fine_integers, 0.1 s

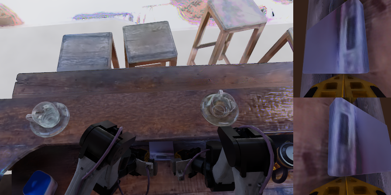R 321 -86 19, 39 71 -58, 76 10 64, 0. L 314 36 24, 58 -60 -56, -75 -10 -66, 0. Camera 54 11 956, 48 5 -87, 10 -100 0
32060,-8558,1950,-15037,-22747,-14008,0,31353,3632,2413,-17774,20674,-14462,0

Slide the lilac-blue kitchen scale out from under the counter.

25517,-7611,2970,-14027,-21480,-12578,0,26460,90,4608,-18401,21970,-15609,0
